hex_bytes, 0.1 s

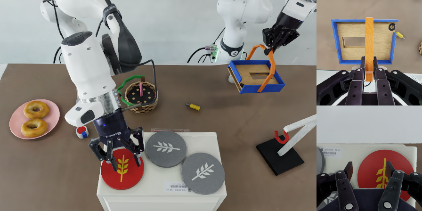R -64 623 263, 30 83 -47, -95 28 -10, 60. L 411 573 673, -13 99 -2, -97 -13 -19, 15. Camera 887, 2 80 59, 100 -3 0

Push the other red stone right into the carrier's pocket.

85082F84379783878D514800800800800800800FEB
